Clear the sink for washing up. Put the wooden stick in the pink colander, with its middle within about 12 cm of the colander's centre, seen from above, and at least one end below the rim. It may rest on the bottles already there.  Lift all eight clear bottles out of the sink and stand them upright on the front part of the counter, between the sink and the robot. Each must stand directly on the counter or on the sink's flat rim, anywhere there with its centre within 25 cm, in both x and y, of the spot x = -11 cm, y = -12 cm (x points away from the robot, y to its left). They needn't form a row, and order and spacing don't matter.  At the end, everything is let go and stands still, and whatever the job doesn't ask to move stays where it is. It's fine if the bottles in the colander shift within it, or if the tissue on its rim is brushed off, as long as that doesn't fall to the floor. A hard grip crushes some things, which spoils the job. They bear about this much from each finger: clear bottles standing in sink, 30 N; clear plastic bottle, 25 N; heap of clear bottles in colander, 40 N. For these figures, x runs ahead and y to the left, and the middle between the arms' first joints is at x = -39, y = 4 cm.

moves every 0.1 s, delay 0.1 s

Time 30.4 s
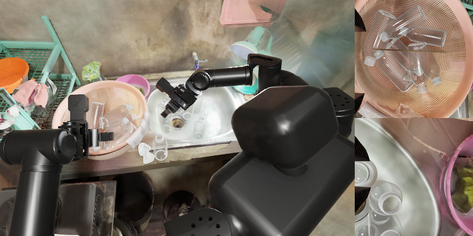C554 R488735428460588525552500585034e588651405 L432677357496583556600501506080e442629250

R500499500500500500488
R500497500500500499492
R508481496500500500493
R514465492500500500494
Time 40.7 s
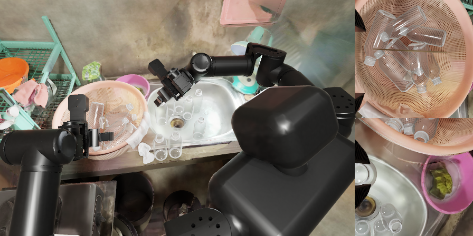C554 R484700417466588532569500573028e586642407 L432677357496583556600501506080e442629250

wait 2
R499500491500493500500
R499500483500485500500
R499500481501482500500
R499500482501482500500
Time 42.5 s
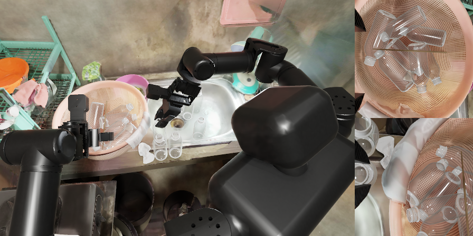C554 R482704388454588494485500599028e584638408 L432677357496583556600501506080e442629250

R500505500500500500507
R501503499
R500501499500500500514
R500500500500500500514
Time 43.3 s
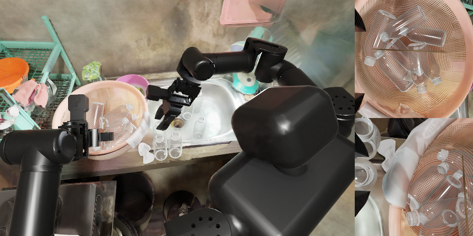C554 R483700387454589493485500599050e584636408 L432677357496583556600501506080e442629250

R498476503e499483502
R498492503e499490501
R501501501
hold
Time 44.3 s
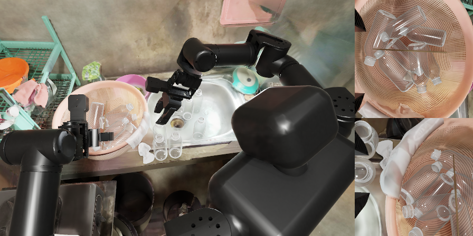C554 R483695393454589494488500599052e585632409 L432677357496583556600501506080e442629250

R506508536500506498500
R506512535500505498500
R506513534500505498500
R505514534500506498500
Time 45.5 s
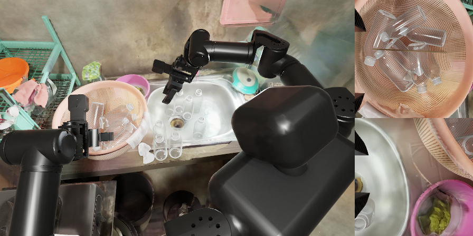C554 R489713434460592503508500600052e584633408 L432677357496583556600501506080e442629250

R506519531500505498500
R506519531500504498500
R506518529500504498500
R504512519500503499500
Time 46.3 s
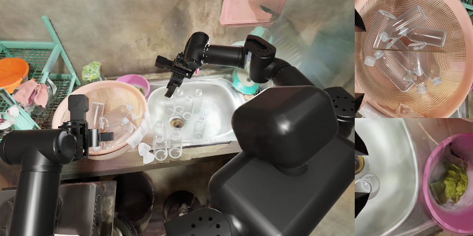C554 R492723451463593506517500599052e576636405 L432677357496583556600501506080e442629250

R502506510
R502505508
R503505507500501499500
R503505505
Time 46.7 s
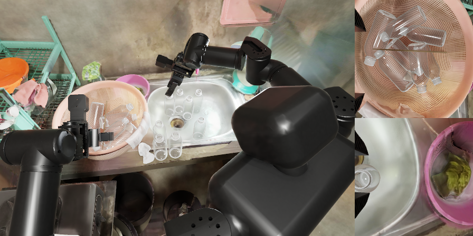C554 R493725455464593507518500598052e572637403 L432677357496583556600501506080e442629250

R501504505500501499500
R502504506
R501504505
R502503503
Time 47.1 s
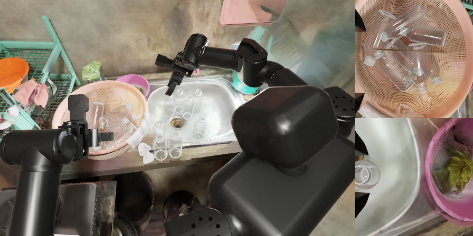C554 R492726457464593507519500598052e570638402 L432677357496583556600501506080e442629250

R502502501
hold
hold
R501513499500501500494
R501524499500501500494
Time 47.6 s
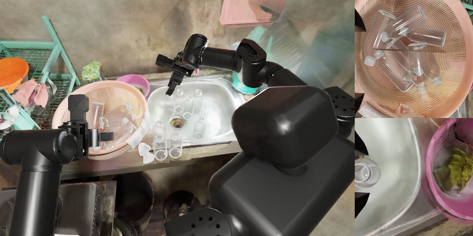C554 R493728457464593508520499598051e569639401 L432677357496583556600501506080e442629250

R501524497500500500492
R502516499500500499495
R502509501500501499488
R500505500500501500489
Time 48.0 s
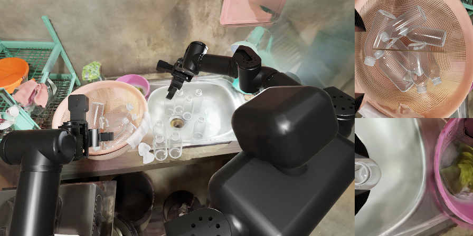C554 R493735457465593507520500598043e567643399 L432677357496583556600501506080e442629250

R501502501500500500488
R501501501500500500488
R501499501500500500488
R500497500500500500492
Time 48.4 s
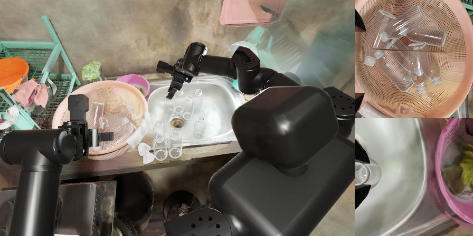C554 R493735457465593508520500598028e568642400 L432677357496583556600501506080e442629250

R503481491500502500493
R505465483500503500494
R504456476500503501494
R502459468500503502504
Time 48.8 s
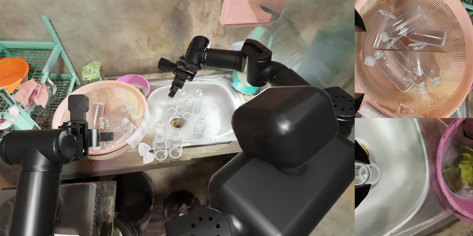C554 R496727453467594510525499597028e576639404 L432677357496583556600501506080e442629250

R505462467499503502500e529501510
R507462469500504501500e523505506
R505463468499505501500
R505462470499504501500
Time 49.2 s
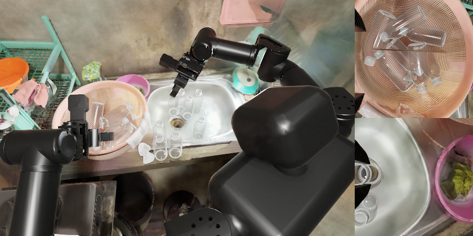C554 R499710438467594512533499595028e588638409 L432677357496583556600501506080e442629250

R505469476500504501500
R505477482500503501500
R503490491e508493503
R501497499e505493502
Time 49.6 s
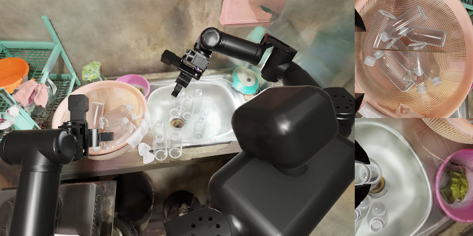C554 R501700431467593513537500593028e592638409 L432677357496583556600501506080e442629250

hold
hold
hold
R508500487
R516500475
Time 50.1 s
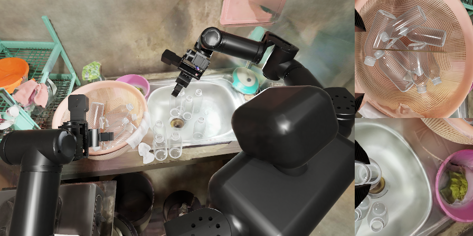C554 R502700430467593513537500593028e593637410 L432677357496583556600501506080e442629250

R517502472
R517502471
R518501469
R518502471
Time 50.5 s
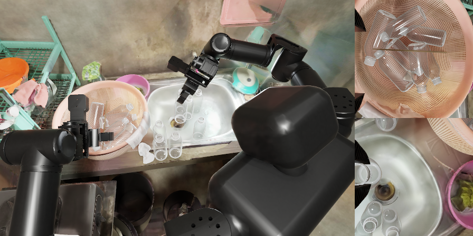C554 R508700418467593514537500593028e602639410 L432677357496583556600501506080e442629250

R517502471
R517501469
R516501470
R513501468
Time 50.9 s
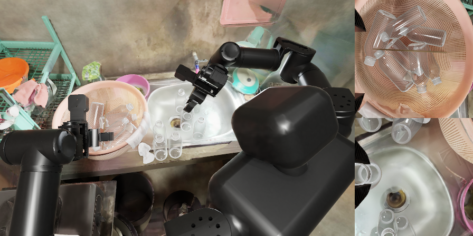C554 R515700406467593514537500593028e610641410 L432677357496583556600501506080e442629250

R510501466
R508502467
R505502466
R501502464
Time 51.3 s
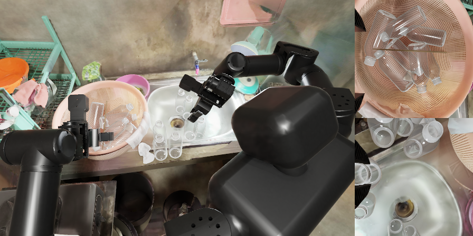C554 R519700392467593514538499593028e613643409 L432677357496583556600501506080e442629250

R499502465
R497507468e490501501
R495512470e488501501
R497508482
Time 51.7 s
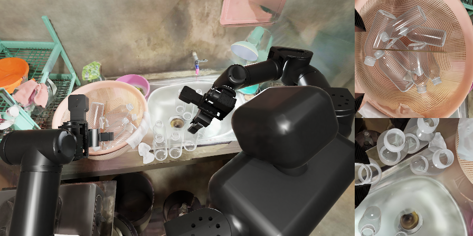C554 R518702381467593514537500593028e611645409 L432677357496583556600501506080e442629250

R500505494
R500505501
R500505500500500500508e500492502
R500503500e500489503
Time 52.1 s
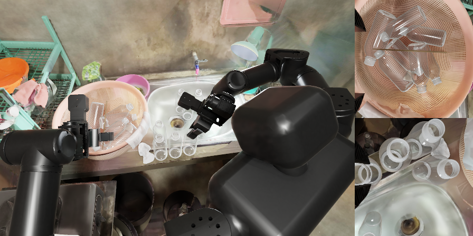C554 R517704377466593513537500593028e609644409 L432677357496583556600501506080e442629250

R501501501501500500515
R501501501500500500514
R500493500500500500519
R500486500500500500512
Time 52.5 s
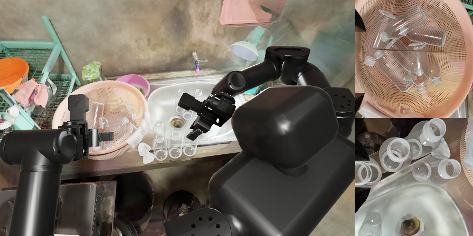C554 R518704377467593513537500593040e609642410 L432677357496583556600501506080e442629250

R498474500500500501509e498478504
R499466501500500501505e498472505
R499477503
R499493502
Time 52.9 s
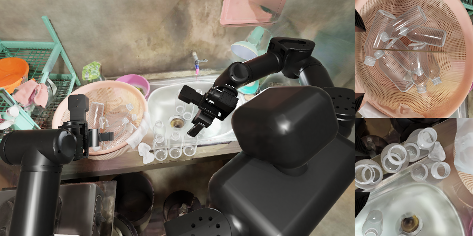C554 R517694378466593513537500593052e609635411 L432677357496583556600501506080e442629250

hold
hold
R505503514501501500500
R510506527501503501500
R512507533501504502500
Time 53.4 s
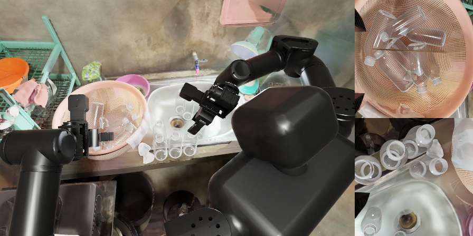C554 R519695383466593515538499592052e613634411 L432677357496583556600501506080e442629250

R511512531501503502500
R510517529501504502500
R511519527500504501500
R510522524500504501500
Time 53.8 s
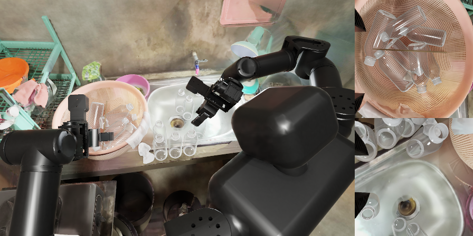C554 R524701395464592517542499591052e622635409 L432677357496583556600501506080e442629250

R509526524501504502500
R510528521501503502500
R510528521500504501500
R510528520500504501500
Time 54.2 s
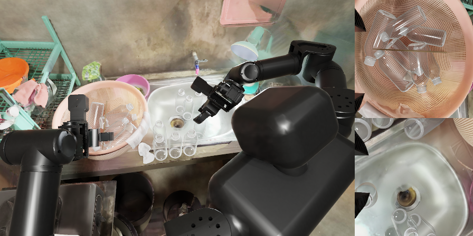C554 R527710403462590521546499589052e628637407 L432677357496583556600501506080e442629250

R509526519500504501500
R507517512
R505514510500502501500
R504514511
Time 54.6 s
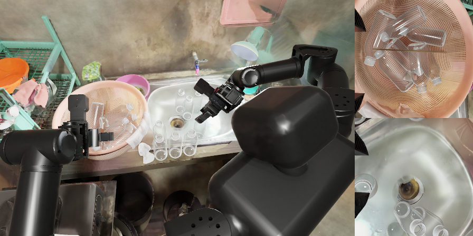C554 R529719410460589523549500587052e631640406 L432677357496583556600501506080e442629250

R506515510500502500500
R504511509
R503509506500501500500
R502507505
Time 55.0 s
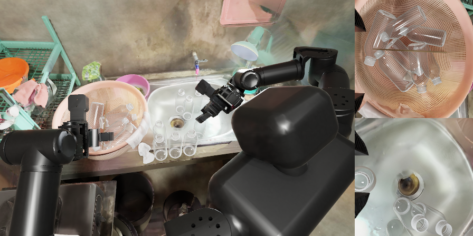C554 R531723413460589524551500586052e632641405 L432677357496583556600501506080e442629250

R502506505500501500500
R502506505
R502506504500501501500e503506497
R502505504e503506497
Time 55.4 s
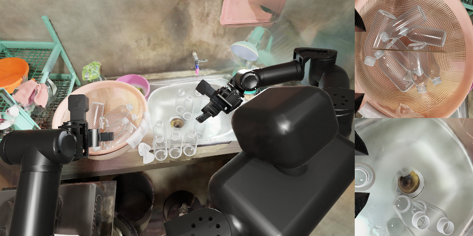C554 R532725415460588524551500586052e633642405 L432677357496583556600501506080e442629250

R502505504
R501502503
R501501502
hold
